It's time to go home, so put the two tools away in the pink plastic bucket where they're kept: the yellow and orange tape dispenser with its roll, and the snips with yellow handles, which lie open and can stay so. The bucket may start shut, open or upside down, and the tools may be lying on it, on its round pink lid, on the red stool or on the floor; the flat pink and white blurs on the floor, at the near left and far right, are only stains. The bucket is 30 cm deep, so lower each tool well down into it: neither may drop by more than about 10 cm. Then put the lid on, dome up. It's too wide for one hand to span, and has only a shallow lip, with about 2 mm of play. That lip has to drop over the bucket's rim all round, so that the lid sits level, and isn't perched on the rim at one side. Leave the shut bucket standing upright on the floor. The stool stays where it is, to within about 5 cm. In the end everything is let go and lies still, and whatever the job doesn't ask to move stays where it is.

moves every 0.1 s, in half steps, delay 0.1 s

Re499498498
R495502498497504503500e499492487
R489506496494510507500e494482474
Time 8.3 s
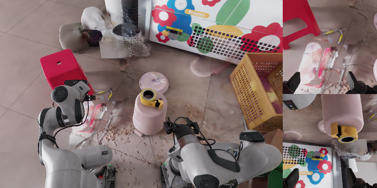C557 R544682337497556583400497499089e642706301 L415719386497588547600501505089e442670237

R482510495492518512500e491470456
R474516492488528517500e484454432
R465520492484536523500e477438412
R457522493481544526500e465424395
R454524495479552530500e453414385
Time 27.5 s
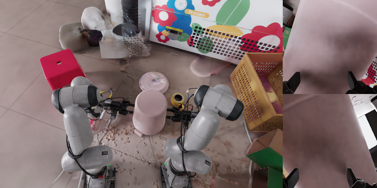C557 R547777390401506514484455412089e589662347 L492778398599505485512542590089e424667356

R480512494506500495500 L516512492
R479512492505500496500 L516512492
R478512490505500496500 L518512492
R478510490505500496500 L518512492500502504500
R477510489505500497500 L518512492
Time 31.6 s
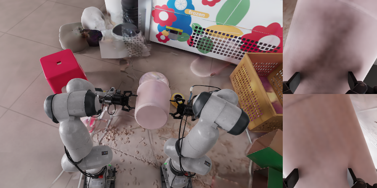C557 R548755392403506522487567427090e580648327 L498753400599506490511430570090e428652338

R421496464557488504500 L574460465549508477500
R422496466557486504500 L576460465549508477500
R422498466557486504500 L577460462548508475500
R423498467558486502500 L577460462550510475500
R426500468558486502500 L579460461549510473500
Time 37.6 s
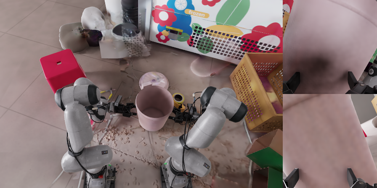C557 R552780391401492515510544589089e601672351 L499779397598491485483460410089e421674363

R607494479493510490500e531482453 L404486516494500507500
R613498496478520477461e509456439 L396466533496500524460
R612500509464528466461 L396446546497500541460
R608506523455534455463 L397450563499502560460
R599504533448540449473 L398464574501502574469
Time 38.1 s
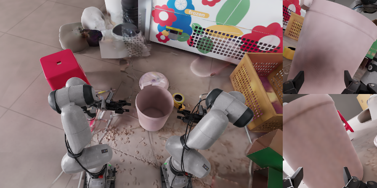C557 R572782391404504526524554581072e604668344 L482777404599500487489460409073e417671358

R590502537447544447483 L391500584502500585478
R585504536444546447492 L386532591501498588488
R578506534444546447500 L382556597500496590500
R571510535444546447500 L380568602500496590500
R559512537444546447500 L377574606500494590500
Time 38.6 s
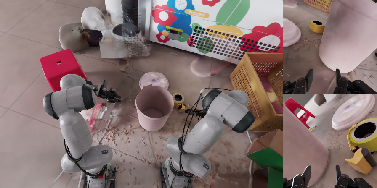C557 R592785400420545541560564547050e592655333 L461778421587549490509464407047e421659347

R547514535445546448500 L374572609502494590500
R528516537445546448500 L372570613503492587500
R515520537445544448500 L369572616503492587500
R499524536444542447500 L368576619505492586500
R490526536445540448500 L369578621505492586500
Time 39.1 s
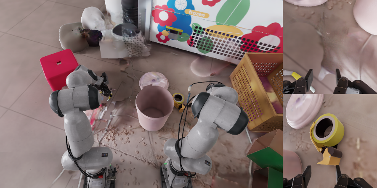C557 R600788411452580537586551502050e578648327 L438789441549587495527479406047e427660350

R491518524462528460500 L407560590502492561500
R486518522467526462500 L420552579502492552500
R493514514475520470500 L443536553503494534500
R491518518472520469500 L432534558503494540500
R487520519476518472500 L450524543503494530500
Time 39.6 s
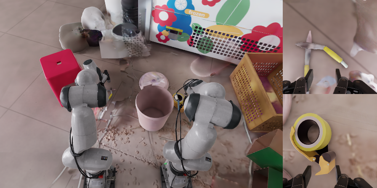C557 R596791417477595520592528474050e572647329 L424799455516599498534492406047e433667358

R481524531473520471500 L453522542502494528500
R477526540471522467500 L460520536503494525500
R484524541476518472500 L465516529503494521500
R487522535478514477500 L474512521500494515500
R501518522486506484500 L483508515501496511500
